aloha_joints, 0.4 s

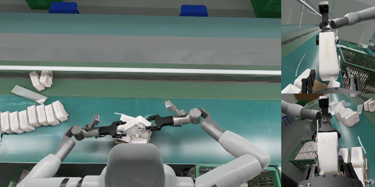R joints 58 63 -89 -98 72 -4 56, 319 -53 267, -11 98 -18, 94 4 -33, 42. L joints 0 55 33 -97 -62 -7 -64, 298 72 237, 8 -99 10, -94 -4 33, 69. Camera 22 1 1258, 44 -1 -90, 1 -100 2
[-0.008, 0.953, 0.580, -1.694, -1.089, -0.124, -1.114, 0.96, 1.004, 1.107, -1.550, -1.707, 1.258, -0.062, 0.978, 0.59]

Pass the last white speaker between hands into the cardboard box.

[0.241, 1.034, 0.521, -1.697, -1.407, -0.079, -0.942, 0.55, 1.144, 1.138, -1.532, -1.902, 1.170, 0.268, 0.758, 0.00]
